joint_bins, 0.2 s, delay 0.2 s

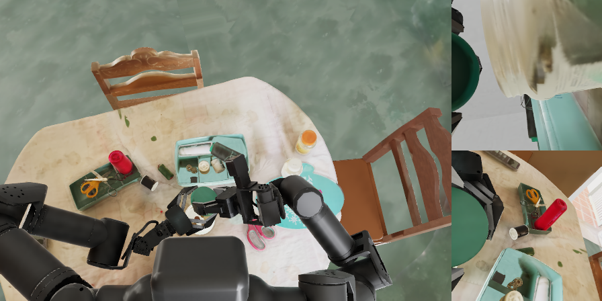R joints -12 -33 22 -133 -116 66 -48, 276 17 157, 19 77 -61, 57 -59 -56, 84. L joints 98 125 37 -135 -149 21 -51, 277 11 146, 62 -78 -9, 78 60 17, 85. Camera 54 -44 1171, 34 0 -94, 1 -100 0

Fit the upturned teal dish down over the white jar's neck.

130 129 127 127 128 128 128 176 128 128 128 128 128 128 130 255
